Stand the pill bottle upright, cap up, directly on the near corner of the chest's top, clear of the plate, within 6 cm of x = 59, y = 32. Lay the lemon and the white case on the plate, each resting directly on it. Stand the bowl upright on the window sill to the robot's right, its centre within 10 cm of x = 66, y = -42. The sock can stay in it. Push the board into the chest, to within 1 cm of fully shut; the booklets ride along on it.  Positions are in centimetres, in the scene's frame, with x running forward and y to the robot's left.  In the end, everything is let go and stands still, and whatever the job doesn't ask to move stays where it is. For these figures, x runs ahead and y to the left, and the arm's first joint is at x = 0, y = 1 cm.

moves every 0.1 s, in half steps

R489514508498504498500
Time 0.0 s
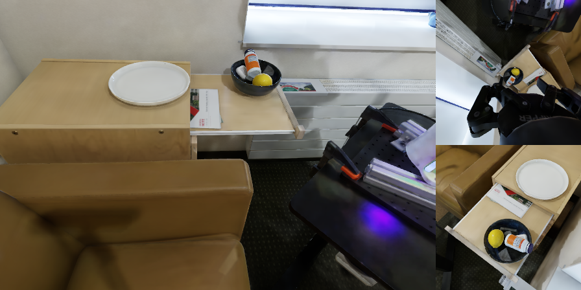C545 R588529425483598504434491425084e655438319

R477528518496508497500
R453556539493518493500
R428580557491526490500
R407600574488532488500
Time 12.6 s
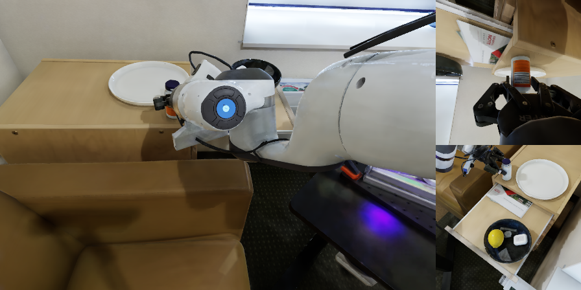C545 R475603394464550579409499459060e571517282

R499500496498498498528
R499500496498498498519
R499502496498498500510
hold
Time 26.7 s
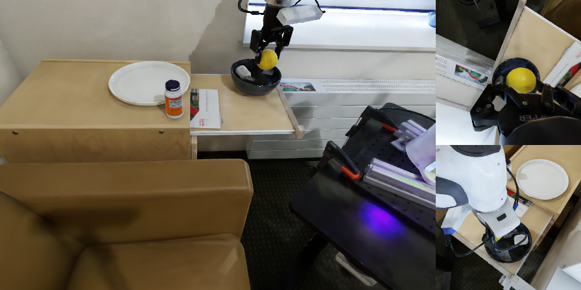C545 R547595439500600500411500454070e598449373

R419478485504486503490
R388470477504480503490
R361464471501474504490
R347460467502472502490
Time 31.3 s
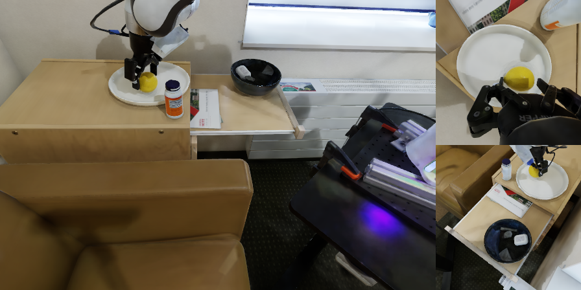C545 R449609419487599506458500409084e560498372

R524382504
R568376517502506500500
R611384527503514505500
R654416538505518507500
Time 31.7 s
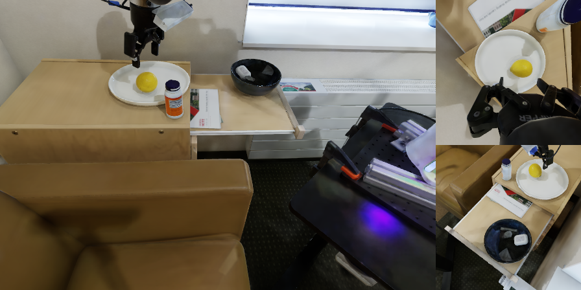C545 R453592424484598508456500410084e565485373

R679440544509522510500
R695462545511524510500
R701474537510524512500
R697482533510526514475
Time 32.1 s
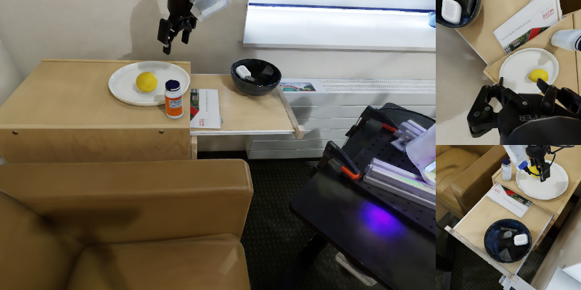C545 R476587435481597514447501415083e576467374

R693486532510526514475
R687496533512526514477
R681504532512524516487
R675516533512524516500
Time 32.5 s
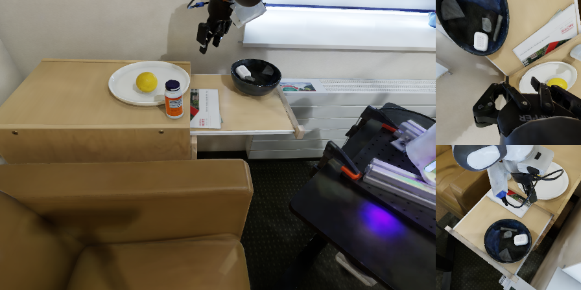C545 R502590444477595521437502422058e586458374

R669524532512524516500
R657526532512520516500
R643526532512518516500
R619520526510514514500
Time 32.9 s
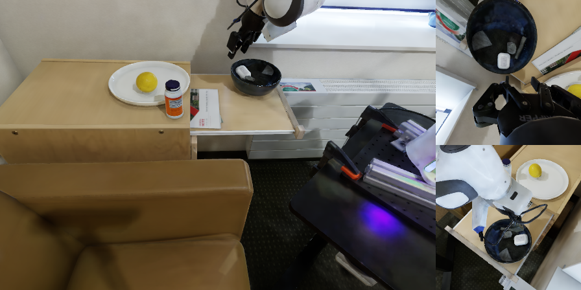C545 R525596451474592528428501430059e592456379

R596514518508512511500
R563506508506508511500
R540504503507506509500
R517498497505502507500
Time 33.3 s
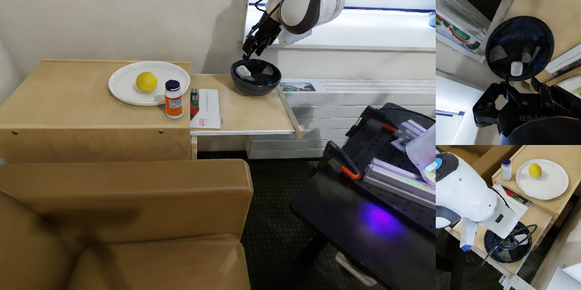C545 R536599454473591531425500434059e596456382

R505496495505500507500
R499494494505498505500
R499492494505498505500
R499494494505498505500
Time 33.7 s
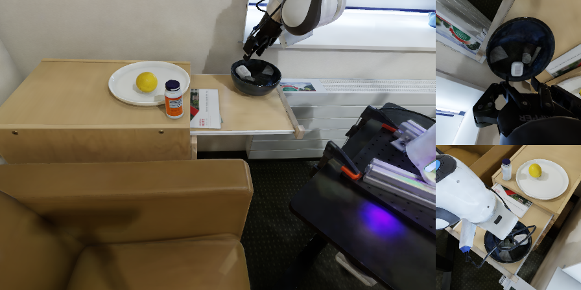C545 R536599454472591531425500434059e596457383

R499494494505500505500
R501496494
R501496494
R500498498
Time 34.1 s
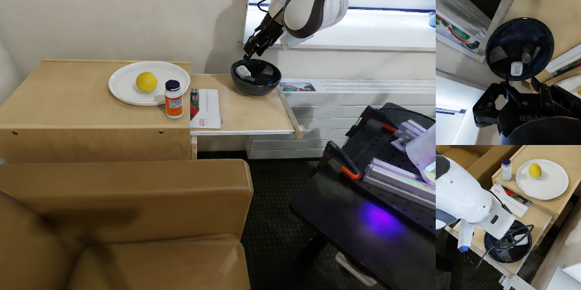C545 R537598454471590533425500434059e596457383

hold
hold
hold
R495518503503500496500
R491538507505502495500
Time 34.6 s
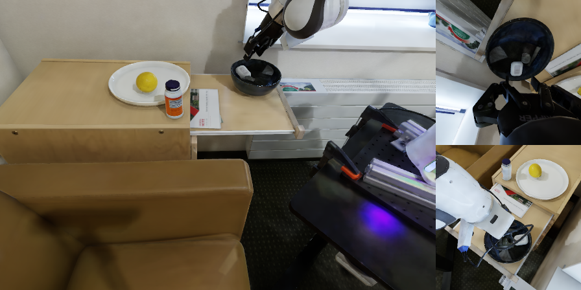C545 R537599454471590533425500434059e595457382

R486562510508502491500
R479580517511504492500
R475580526509502493500
R474574534507502495500
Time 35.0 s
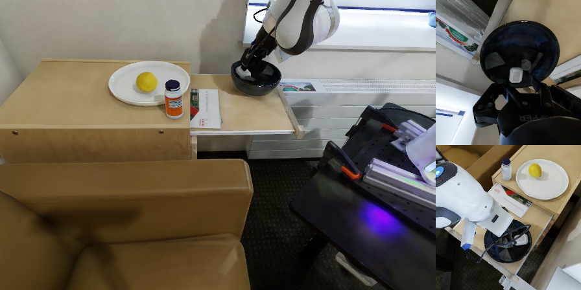C545 R535608452475590536425505434059e587463382

R479562539505502497500
R483552544
R484540538
R485532532
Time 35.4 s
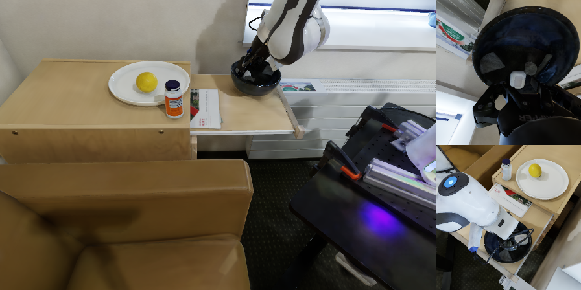C545 R534614456476590537425507434059e583469384

R488524524
R490516521
R493512517
R493508517
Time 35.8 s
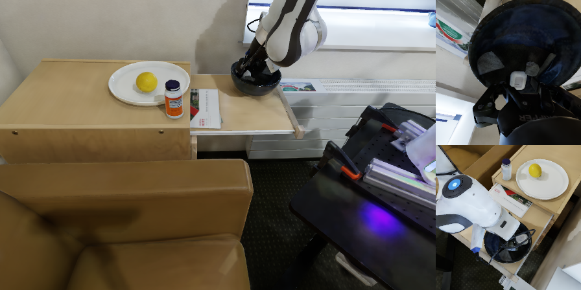C545 R533616457475590537425507434059e582471385

R493508515
R495508515
R496508512502502500460
R497506508502502500460
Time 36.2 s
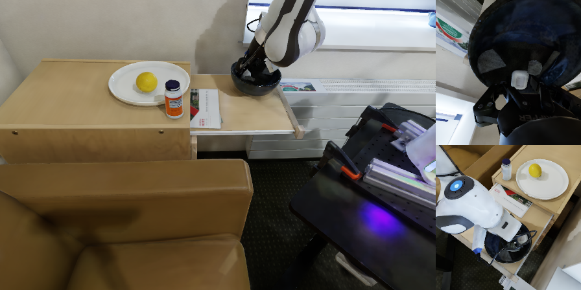C545 R533617458476589538424507435052e581472386

R497504504500502500460
R496502499500500500460
R498500500500500500460
R498500500500500500460
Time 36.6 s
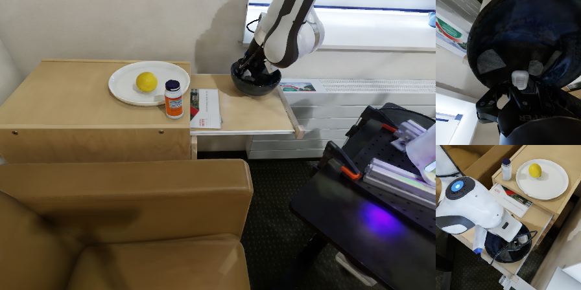C545 R533617459476589538424507435044e581473386

R498500500500500500460
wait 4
R501484494
R506470489
R508438487
R511406486
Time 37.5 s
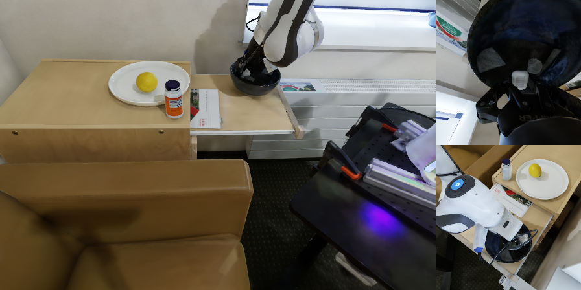C545 R531615459475589539424508435044e581471384

R513388482
R520382477
R525404472494500497490
R530426468492500497490
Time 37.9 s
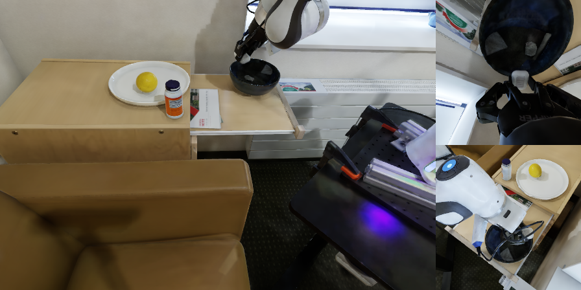C545 R529601460474587541424507436044e585463380

R534456467493500495490
R533476471493500495490
R531486473495498495490
R528488476495498495490
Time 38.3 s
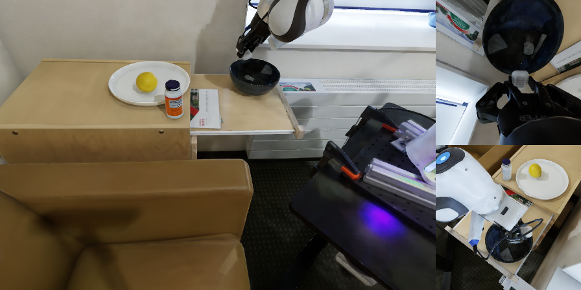C545 R531598459474588540423507436044e587460378

R526488478495498495490
R524486480497498495490
R521486483
R516488488
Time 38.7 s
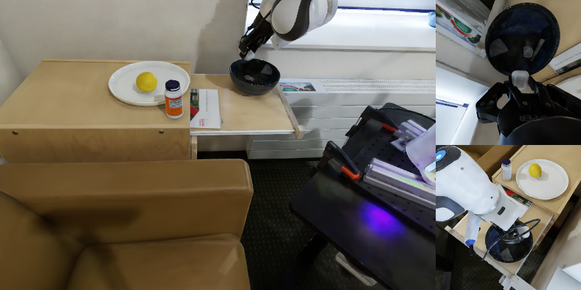C545 R533597457475589539424507436044e588458377

R509492493
R503496496
hold
R497504504
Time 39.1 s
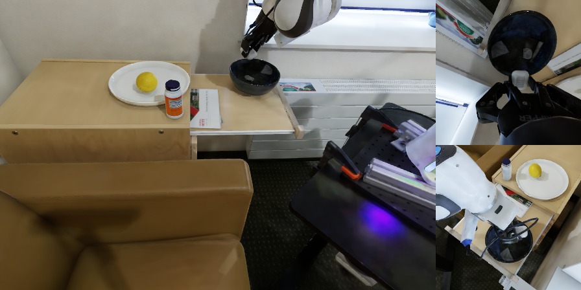C545 R534596456475589538424507435044e589456376

R497504504
R497504504
R497504504
R495504503
R497504504
R497504504
R497504504
R480500499498494498490
R461494491497488495490
R424480481493474493490
R393466470492464489490
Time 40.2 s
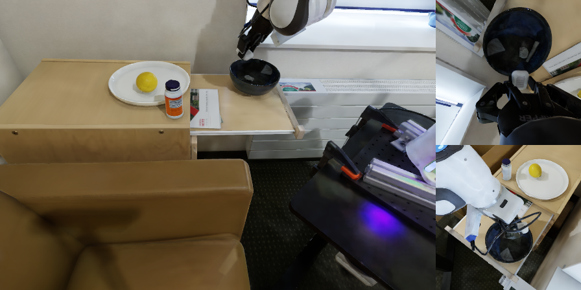C545 R528596454476591535429508430044e588456375

R370456462488454486490
R361448461488450484490
R356456462488446484490
R358466466488446484490
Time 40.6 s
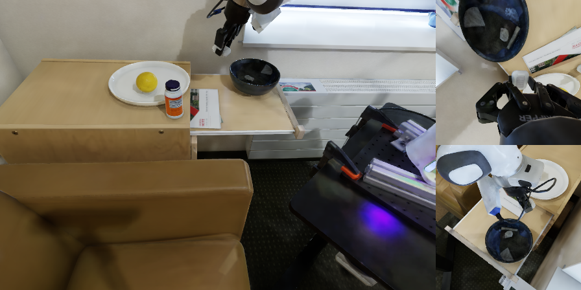C545 R507590444476595522450507414044e587457373

R359488471488446484490
R356510478488446484490
R353534482488446484490
R350550487488446484490
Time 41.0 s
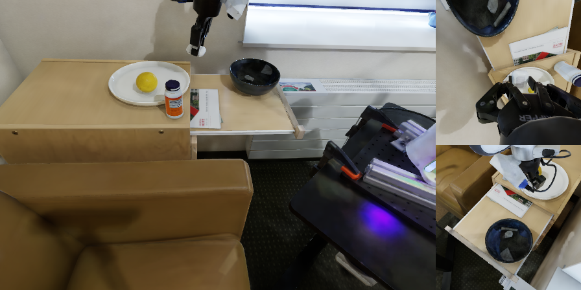C545 R487589435481598508477503403044e582463376

R365574496490452486490
R380590504492458489490
R414604516497474493490
R441608525501486496490
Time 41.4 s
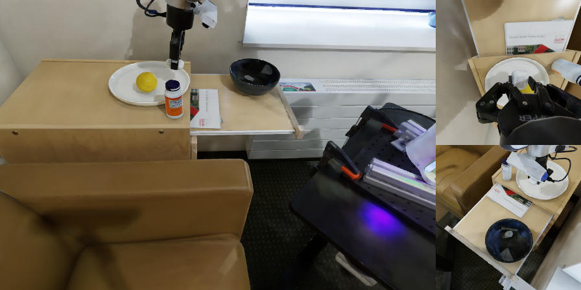C545 R472600430486599499497498400044e573479380

R466590531502494498490
R481568531
R487544532
R489530531
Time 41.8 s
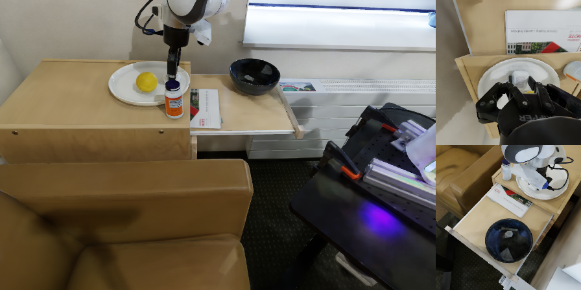C545 R469612431487599497499497400044e569489382

R491516527
R494508525
R494504523
R496502524
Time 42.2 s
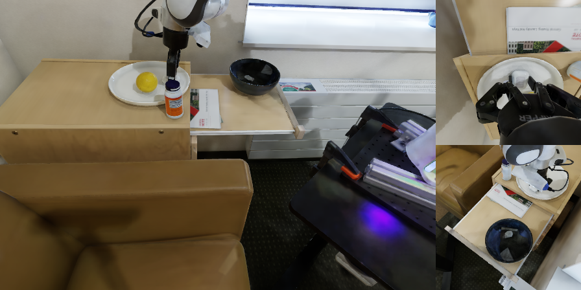C545 R469613432487599498499498400044e568491383

R496502522
R499502518
R500502514502504500518
R502502511502504500518
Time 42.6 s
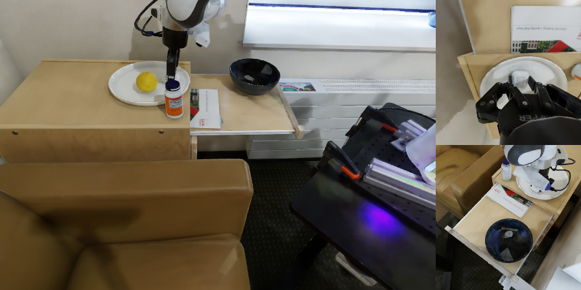C545 R468613434487599500500500400047e568492383

R501500504500504500518
R500500500500502500513
hold
R499500496
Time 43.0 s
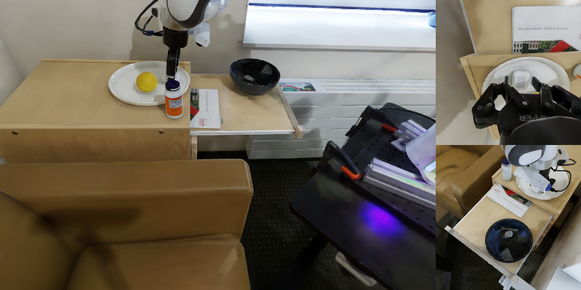C545 R468613435487599501499500400062e568492383

R499500496
R501500496
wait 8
R502478498
R502454498
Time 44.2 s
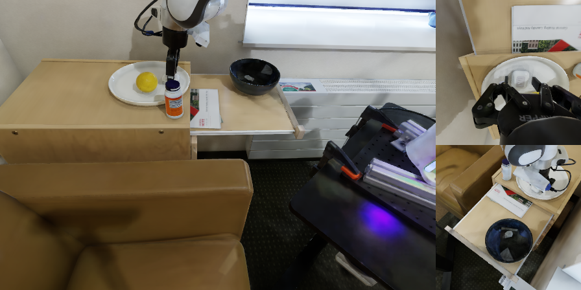C545 R468613434486599500499500400062e569491383

R517408497
R535368496
R587360486503496494500
R638370474508492491500
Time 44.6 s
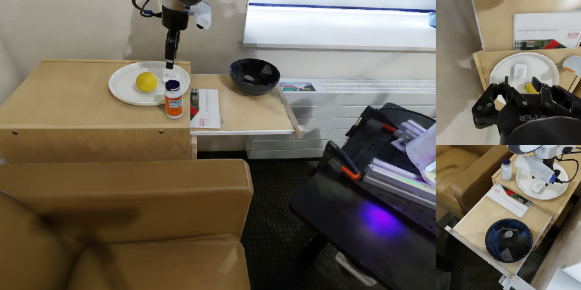C545 R470598436485599502499502400062e573481382

R682400463510490487500
R708424457512488488500
R718452455514486490482
R724470456515486492482
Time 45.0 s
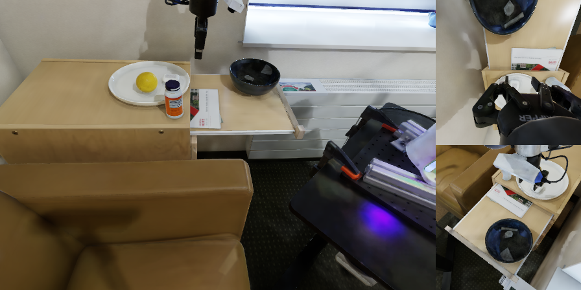C545 R494589433492599506504507400055e584461377

R722492458515486492484
R716508459515488494494
R701524462515488494500
R686532466515488496500
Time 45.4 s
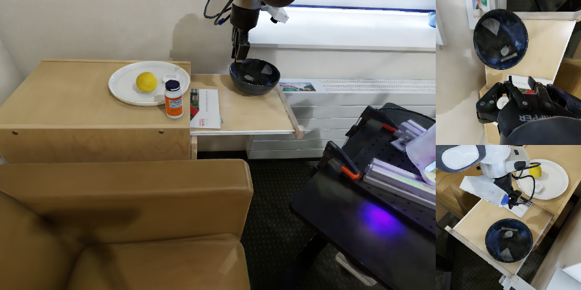C545 R524593429497599513511513401044e594450371

R655528471512490498500
R626522474510494500500
R586508480510496502500
R557496485508498503500
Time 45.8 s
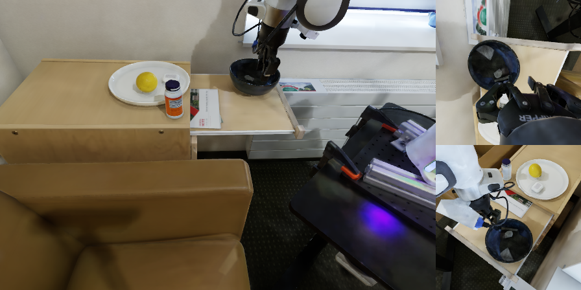C545 R543600426499599516516516403044e598448370

R528486490505500505500
R511480496505500505500
R502478500505502505500
R500478502505502505500
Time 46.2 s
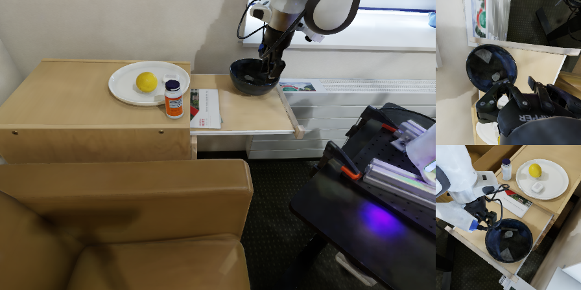C545 R546601425499599517516517403044e598447369

R500478502503502505500
R502480502503502505500
R502482502
R502486500
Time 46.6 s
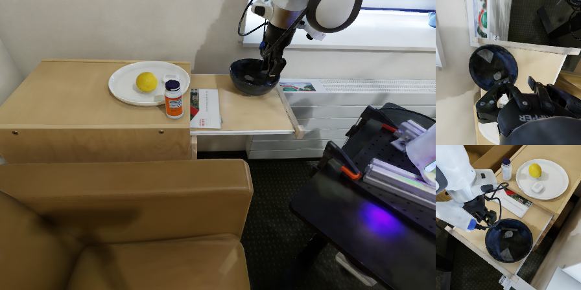C545 R546599425498598518516519403044e599446368

R500492498
hold
hold
R500504500
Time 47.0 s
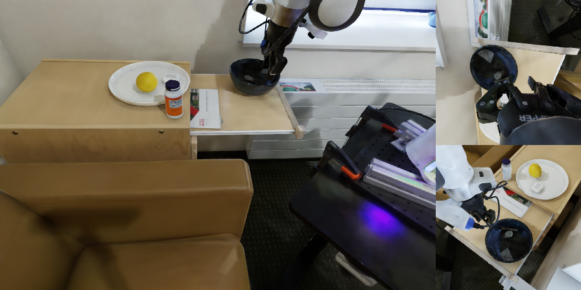C545 R546598425497598519515519403044e599445367

R500504502
R498504502
R498504502
R498504502
R498504502
R498504502
R498504502
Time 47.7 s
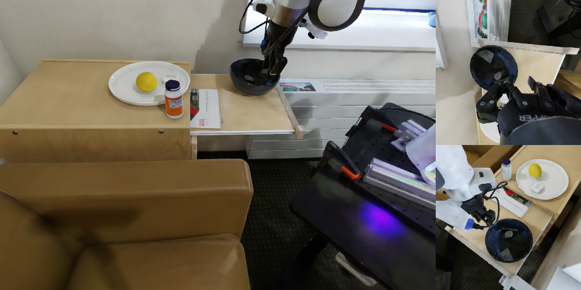C545 R546598425497598519515519403044e599446367

R495522505
R492538509
R491556515
R489568520
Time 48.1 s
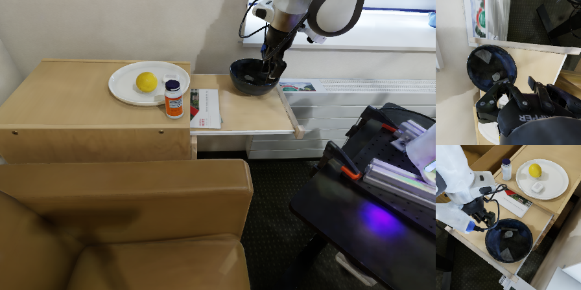C545 R546602425497598518515518403044e597448369

R488570524
R486570526
R486560524
R488550522
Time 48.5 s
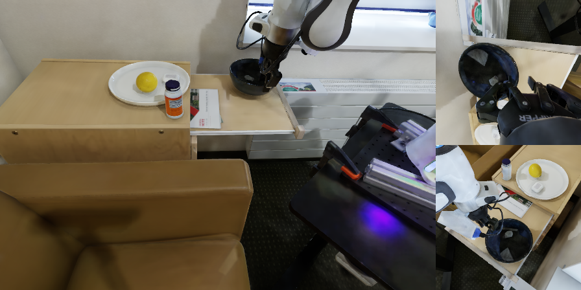C545 R546611426497598517515518403044e591454373

R489536518
R491526517
R491516515
R492510513
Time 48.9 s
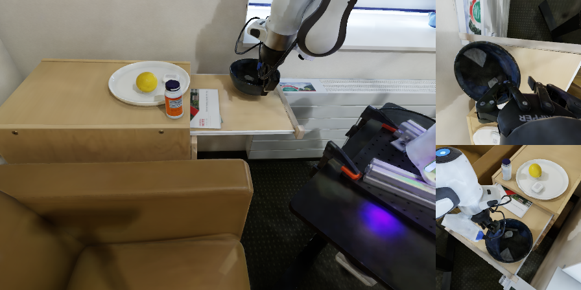C545 R545614427497598518515518403044e588457375

R494506511
R494506509
R495506507502500500460
R495506507502498500460
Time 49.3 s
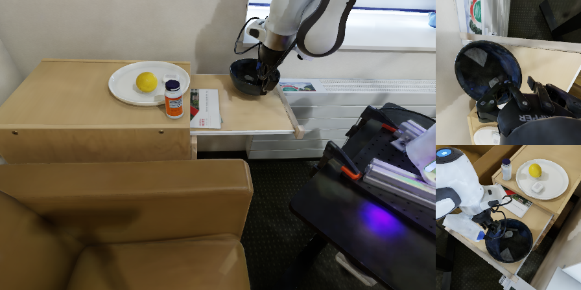C545 R545614428497598518515518403037e587457375

R497504504502498500460
R499502504502498500468
R500500502500500500477
R500500500500500500487
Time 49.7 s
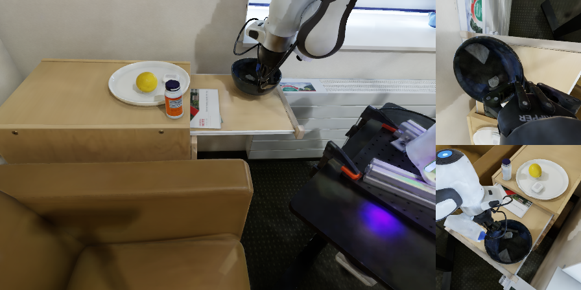C545 R544615428497598519515519403009e587458375

R502498500500500500491
R500496500500500500491
R500496500500500500491
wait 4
R500482500
R500470500
R500444500
R500418500
